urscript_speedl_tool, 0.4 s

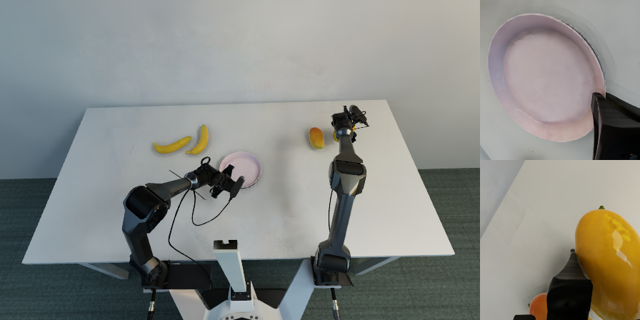R 443 913 733, 38 82 42, 48 21 -85, 60. L -74 958 498, 24 92 31, -51 39 -76, 3. Camera 995, -2 84 54, 100 3 0

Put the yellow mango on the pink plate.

speedl(in_tool([-0.015, -0.016, -0.017, 0.04, -0.02, -0.07]), a=5) # right
rq_move(206) # right
speedl(in_tool([-0.001, -0.001, 0.001, 0.00, 0.01, -0.01]), a=5) # left
rq_move(213) # left
